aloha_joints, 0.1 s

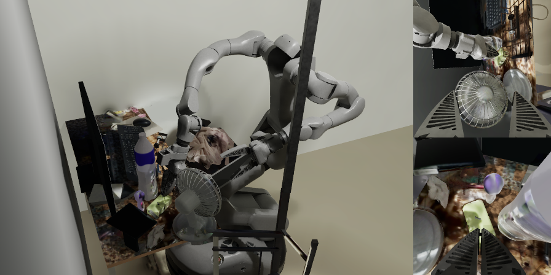R joints 10 6 -123 -60 153 -25 -41, 612 140 61, 40 14 -90, 32 -95 0, 4. L joints 152 -17 -15 -165 83 -22 -26, 369 258 229, 94 -1 -34, -34 5 -94, 119. Camera 881 1421 1241, -28 -78 -56, -94 34 0
[2.654, -0.290, -0.258, -2.874, 1.441, -0.376, -0.445, 0.99, 0.166, 0.104, -2.141, -1.041, 2.666, -0.438, -0.712, 0.03]

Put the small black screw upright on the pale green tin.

[2.654, -0.290, -0.258, -2.874, 1.441, -0.376, -0.445, 0.99, 0.146, 0.129, -2.148, -0.987, 2.658, -0.465, -0.693, 0.00]
